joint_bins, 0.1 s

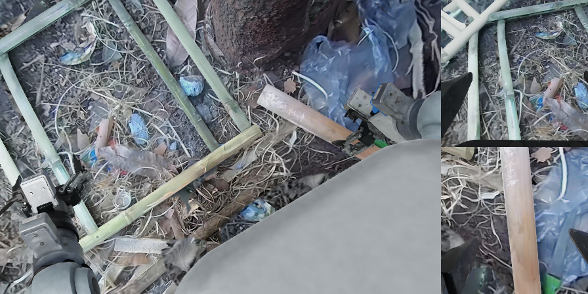R joints -98 20 3 107 49 -16 7, 219 -331 107, 36 20 -91, 48 -88 0, 91. L joints 93 -70 -25 -115 -18 27 -5, 416 214 237, 80 -12 -59, -14 -99 0, 101. Camera 102 37 1212, 18 -11 -98, -51 -86 0

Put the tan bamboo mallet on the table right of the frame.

done
